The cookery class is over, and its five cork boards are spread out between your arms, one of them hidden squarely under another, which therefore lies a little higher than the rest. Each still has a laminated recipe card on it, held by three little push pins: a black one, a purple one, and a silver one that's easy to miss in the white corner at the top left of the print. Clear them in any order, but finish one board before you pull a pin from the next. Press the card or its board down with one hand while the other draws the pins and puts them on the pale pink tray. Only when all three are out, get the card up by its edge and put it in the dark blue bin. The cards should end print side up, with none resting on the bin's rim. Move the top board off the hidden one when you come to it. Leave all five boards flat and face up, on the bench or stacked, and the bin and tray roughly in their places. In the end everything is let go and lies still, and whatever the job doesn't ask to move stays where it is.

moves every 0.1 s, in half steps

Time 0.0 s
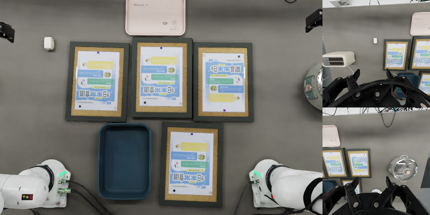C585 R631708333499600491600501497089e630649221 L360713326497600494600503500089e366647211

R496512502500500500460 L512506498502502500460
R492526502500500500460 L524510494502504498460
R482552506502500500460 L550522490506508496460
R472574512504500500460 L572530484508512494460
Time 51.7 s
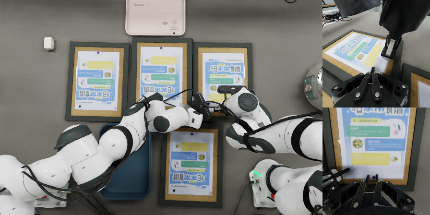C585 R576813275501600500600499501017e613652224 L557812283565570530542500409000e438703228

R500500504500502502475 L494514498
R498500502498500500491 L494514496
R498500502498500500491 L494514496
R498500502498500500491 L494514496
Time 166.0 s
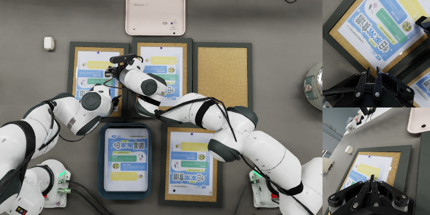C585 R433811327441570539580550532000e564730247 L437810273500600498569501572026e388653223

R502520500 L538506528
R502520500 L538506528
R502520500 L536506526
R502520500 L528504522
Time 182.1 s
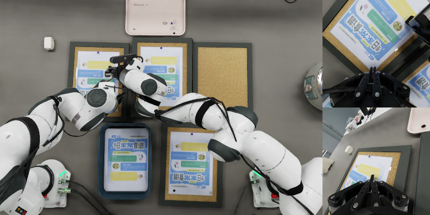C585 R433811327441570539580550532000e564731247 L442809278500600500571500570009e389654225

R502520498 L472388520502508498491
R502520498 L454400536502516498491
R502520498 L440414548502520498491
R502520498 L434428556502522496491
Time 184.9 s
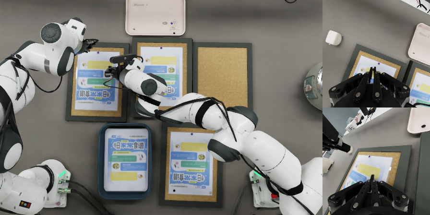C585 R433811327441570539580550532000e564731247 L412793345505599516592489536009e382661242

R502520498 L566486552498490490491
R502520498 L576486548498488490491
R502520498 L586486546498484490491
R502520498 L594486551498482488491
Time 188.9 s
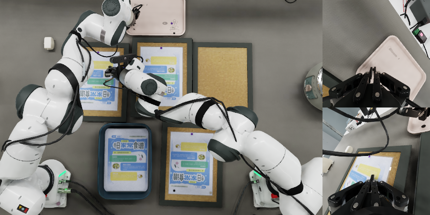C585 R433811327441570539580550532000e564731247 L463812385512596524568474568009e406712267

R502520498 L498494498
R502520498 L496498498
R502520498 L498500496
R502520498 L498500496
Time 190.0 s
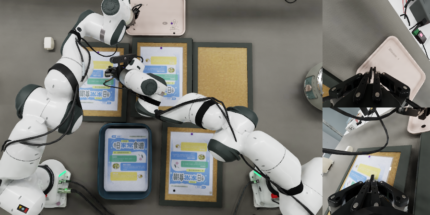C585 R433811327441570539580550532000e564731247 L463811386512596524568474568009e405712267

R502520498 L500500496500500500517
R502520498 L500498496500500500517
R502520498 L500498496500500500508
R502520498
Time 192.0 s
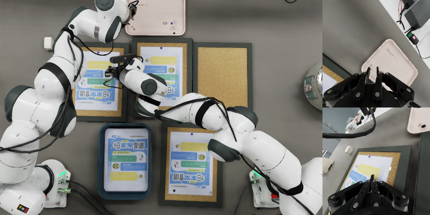C585 R433811327441570539580550532000e564731247 L459799382512597523569475568026e403699264

R502520498 L418484428484500510500
R502520498 L412492422484500510500
R502520498 L432496440488500508500
R502520498 L430494440490500506500
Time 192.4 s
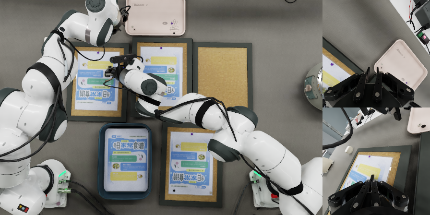C585 R433811327441570539580550532000e564731247 L451798374510598517570481569026e400689261

R502520498 L428494440490500506500
R502520498 L420494436490498508500
R502520498 L438492454492498506500
R502520498 L434492454492498506500
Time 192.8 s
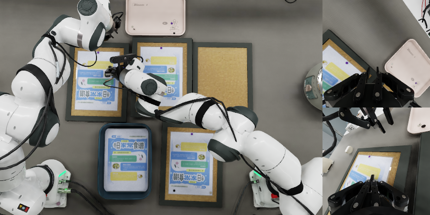C585 R433811327441570539580550532000e564731247 L441798365507599511570488570026e397681257

R502520498 L432494452492500506500
R502520498 L420496444492500506500
R502520498 L436496458494498506500
R502520498 L434496456494498506500
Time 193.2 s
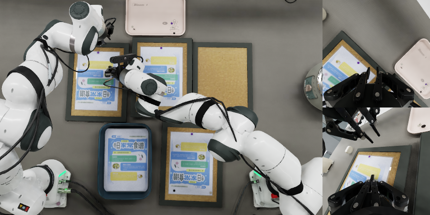C585 R433811327441570539580550532000e564731247 L432799357505600506570493571026e393676254

R502520498 L432498454494498506500
R502520498 L426504450492500506500
R502520498 L440502464494500506500
R502520498 L450512474496500506500
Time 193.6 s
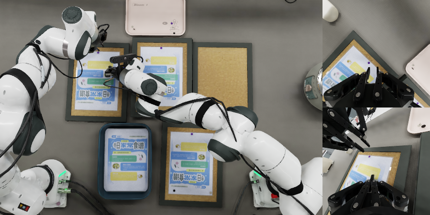C585 R433811327441570539580550532000e564731247 L423801349503600501571497571026e391672252

R502520498 L460522484
R502520498 L466528488498500504500
R502520498 L472532496
R502520498 L478530504
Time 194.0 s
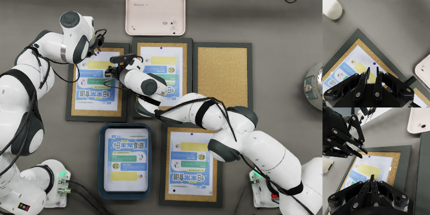C585 R433811327441570539580550532000e564731247 L420805345501600499571500571026e390671251

R502520498 L484526512
R502520498 L490526518
R502520498 L494520520
R502520498 L496522522
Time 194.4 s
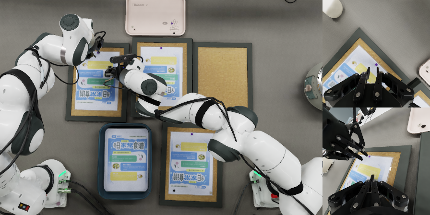C585 R433811327441570539580550532000e564731247 L418807344501600499571500571026e390672252

R502520498 L496524522
R502520498 L496526522
R502520498 L496526522
R502520498 L498522522
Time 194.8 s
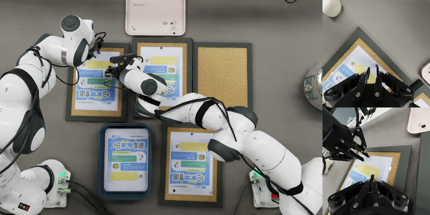C585 R433811327441570539580550532000e564731247 L418809344501600499571500570026e391672252

R502520498 L498516524
R502520498 L500512524
R502520498 L500508524
R502520498 L500508524
R502520498 L500508524
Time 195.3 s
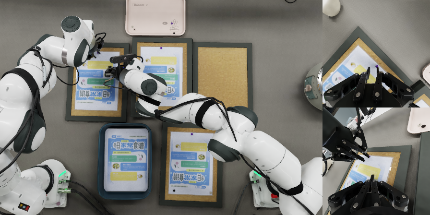C585 R433811327441570539580550532000e564731247 L418810344501600499571500571026e391673253

R502520498 L500508522
R502520498 L500506520
R502520498 L502504516
R502520498 L502502512
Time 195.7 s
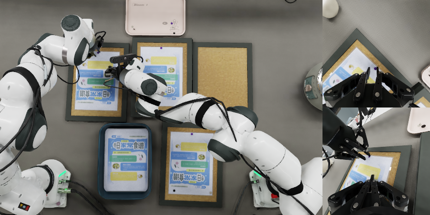C585 R433811327441570539580550532000e564731247 L418811346501600500571499571026e391674254

R502520498 L502500504
R502520498
R502520498 L500498496
R502520498 L500496494
R502520498 L500496494
R502520498 L500496494
R502520498 L500496494
R502520498 L500496494
R502520498 L498496494
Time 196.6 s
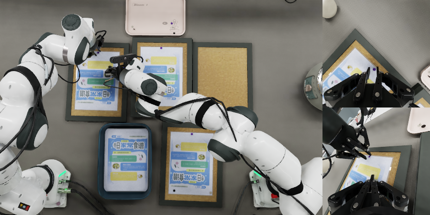C585 R433811327441570539580550532000e564731247 L418812347501600500570499571026e391675255

R502520498 L500496496
R502520498 L500496496
R502520498 L500496498
R502520498 L500496498
R502520498
R502520498 L502498500500500502500
R502520498
R502520498 L504502502
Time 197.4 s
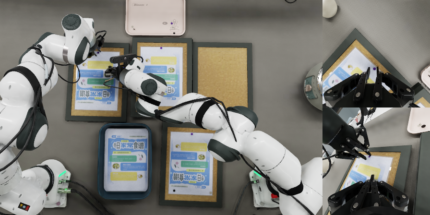C585 R433811327441570539580550532000e564731247 L418811347501600499571500571026e391675255

R502520498 L502504502
R502520498 L502506504
R502520498 L500510504
R502520498 L500512504
R502520498 L498512504
R502520498 L498514504
R502520498 L498516504
R502520498 L498516504
R502520498 L498518504
R502520498 L498518504
R502520498 L498518504
R502520498 L498518504
R502520498 L498518504
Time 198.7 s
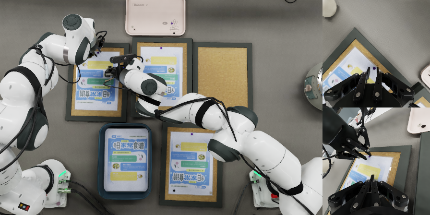C585 R433811327441570539580550532000e564731247 L419812346501600499571500571026e391675255

R502520498 L500518506
R502520498 L500512508
R502520498 L502506510
R502520498 L502502510502498500474
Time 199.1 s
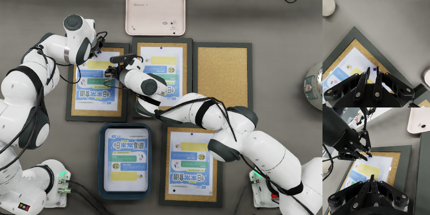C585 R433811327441570539580550532000e564731247 L418813346500600499571501571026e392676255

R502520498 L502502508502498500474
R502520498 L502502504500498500474
R502520498 L500502500500498500489
R502520498 L498502498500498500491
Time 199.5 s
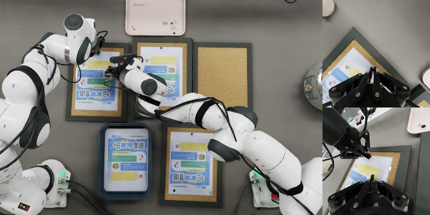C585 R433811327441570539580550532000e564731247 L419813347500600499570500571009e392677255

R502520498 L498502498500500500491
R502520498 L498502498500500500491
R502520498
R502520498
R502520498
R502520498
R502520498
R502520498
R502520498
R502520498
R502520498
R502520498
R502520498
R502520498
R502520498
R502520498
R502520498
R502520498
R502520498
R502520498 L498490498
R502520498 L498478500
R502520498 L498460500
R502520498 L498444500
R502520498 L502424502500502500491
R502520498 L506408506502504500491
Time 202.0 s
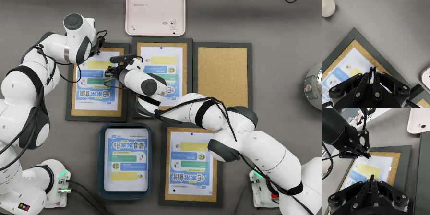C585 R433811327441570539580550532000e564731247 L419812348500600500570500571009e392676255

R502520498 L526400524506516500491
R502520498 L544404538508526500491
R502520498 L544422534508528500491
R502520498 L558442542508532500491
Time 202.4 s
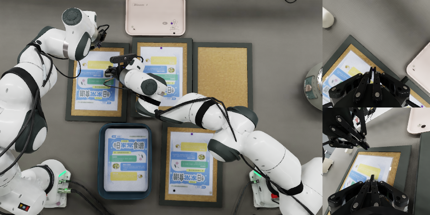C585 R433811327441570539580550532000e564731247 L423802353502600506576495565009e392674253

R502520498 L564458548510536500491
R502520498 L570466558510538502491
R502520498 L576476570512538502491
R502520498 L580482580514538502491
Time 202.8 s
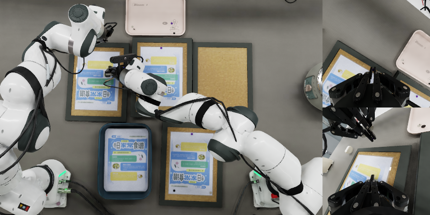C585 R433811327441570539580550532000e564731247 L432799359504599510585491552009e393676255

R502520498 L582486584516538502491
R502520498 L584486586516538500491
R502520498 L584486588518538500491
R502520498 L584484588518538500491
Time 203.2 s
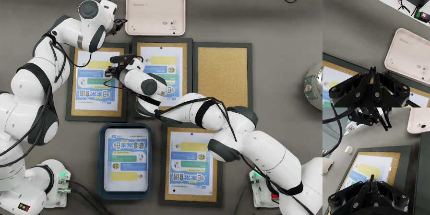C585 R433811327441570539580550532000e564731247 L441800368506599516592488538009e396683259

R502520498 L582484590518538500491
R502520498 L584482590518540500491
R502520498 L582482590518538500491
R502520498 L582490590518538500491
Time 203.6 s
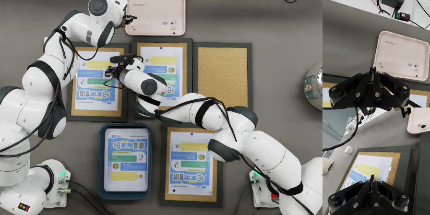C585 R433811327441570539580550532000e564731247 L454801379511597523597485517009e399693263

R502520498 L576496586518538500491
R502520498 L564498576516532502491
R502520498 L546510560512524502491
R502520498 L528514544508516502491
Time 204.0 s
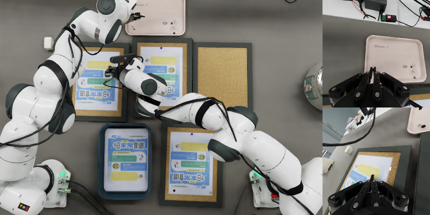C585 R433811327441570539580550532000e564731247 L462805387514595528599485503009e402705267

R502520498 L518508532506510500491
R502520498 L512504526504508500491
R502520498 L510496522504506500491
R502520498 L510492520504506500491
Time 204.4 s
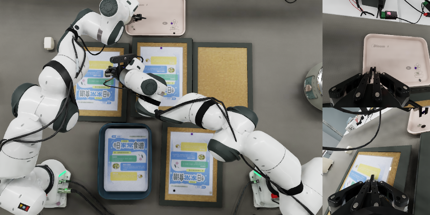C585 R433811327441570539580550532000e564731247 L463810388514595529599485501009e402711268

R502520498 L510490520504506500491
R502520498 L510490518504506500491
R502520498 L510490518504504500491
R502520498 L510492518
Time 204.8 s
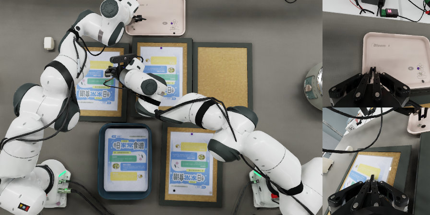C585 R433811327441570539580550532000e564731247 L463813388514595529599485501009e402713269

R502520498 L510490518
R502520498 L510484518
R502520498 L510478518
R502520498 L508476518
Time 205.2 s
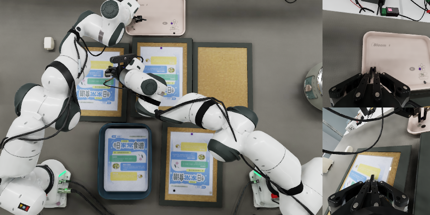C585 R433811327441570539580550532000e564731247 L463814389514595529599485500009e403714269

R502520498 L508476516
R502520498 L508478514
R502520498 L504484508
R502520498 L500492502
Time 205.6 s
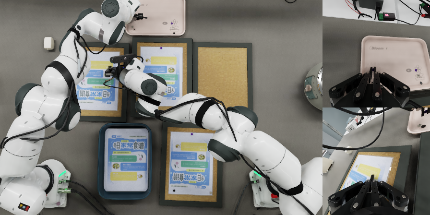C585 R433811327441570539580550532000e564731247 L464811391515594531599485499009e402715269

R502520498 L496500498
R502520498 L496502496
R502520498 L498502496
R502520498 L500502496
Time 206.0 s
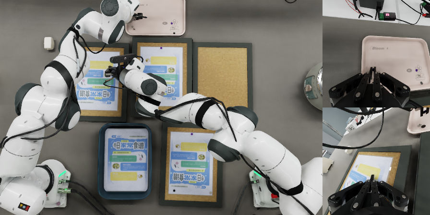C585 R433811327441570539580550532000e564731247 L464812391514594530599485499009e402715269

R502520498
R502520498
R502520498
R502520498
R502508496 L500498498500500500517
R504494496 L500498498500500500517
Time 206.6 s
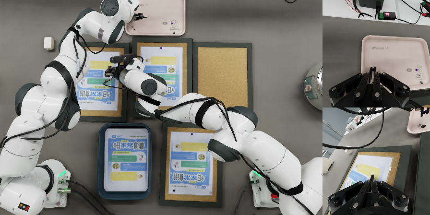C585 R433811327441570539580550532000e564730247 L464812391515594530599485499013e402715269

R520478486 L500500498500500500517
R536462476 L500498498500500500509
R548446464500496494540 L500486498
R554430454500492490540 L500472498
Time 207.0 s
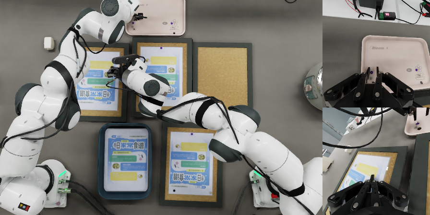C585 R437810326441571539581548534008e564724247 L464811391515594530599485499026e402715269

R544420446504482484540 L498448494500500500529
R532418442510472478535 L494424490498500500529
R520424446514466476521 L476424464496500502529
R512436448514464478509 L458434436492500502516
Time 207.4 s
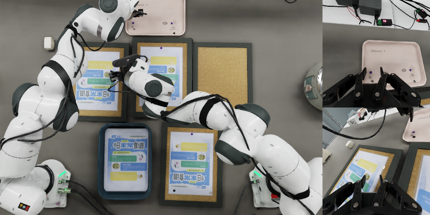C585 R442805323445575537582539542050e566711247 L464804392515594531599485498051e402712269

R506444452512466482500 L444452418490500504500
R504452456512466484500 L433468402490498504500
R504454460512466484500 L429478394490498502500
R502452462512466484500 L427486388492498502500
